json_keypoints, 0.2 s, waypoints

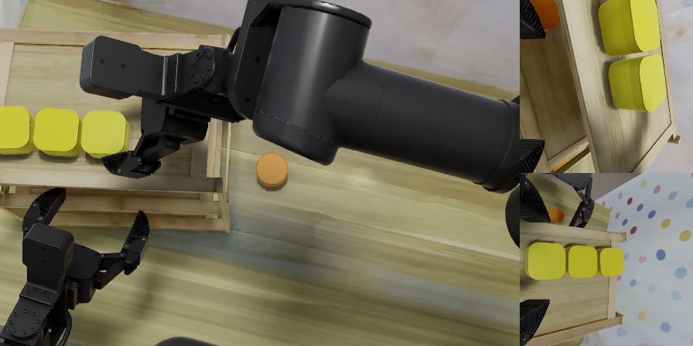R 347 204 368, -7 64 -76, 99 11 0, 87. L 274 234 211, 81 -11 -57, -15 -99 -2, 105. Camera 158 -1 1207, 18 3 -98, 15 -99 0
{"right": {"points": [355.2, 127.4, 459.8, 293.5, 198.4, 368.0, 399.7, 210.3, 368.0]}, "left": {"points": [176.4, 247.0, 279.3, 264.6, 172.0, 209.2, 283.3, 295.8, 212.0]}}

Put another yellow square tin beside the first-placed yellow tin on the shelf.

{"done": true}
